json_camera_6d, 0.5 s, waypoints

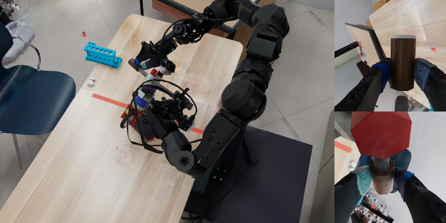R -103 -161 1266, -79 52 32, -50 -26 -83, 25. L 60 -30 1251, 51 -16 85, -56 69 47, 25. Camera 1240, 0 -56 -83
{"right": {"position": [-0.103, -0.161, 1.266], "rotation": [0.343, 0.817, -0.464, -0.501, -0.259, -0.826], "gripper": 0.025}, "left": {"position": [0.060, -0.030, 1.251], "rotation": [0.656, 0.709, -0.258, -0.557, 0.686, 0.468], "gripper": 0.025}}

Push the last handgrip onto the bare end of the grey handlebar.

{"right": {"position": [-0.103, -0.159, 1.268], "rotation": [0.344, 0.816, -0.464, -0.504, -0.256, -0.825], "gripper": 0.000}, "left": {"position": [0.054, -0.032, 1.250], "rotation": [0.651, 0.715, -0.254, -0.562, 0.679, 0.472], "gripper": 0.000}}
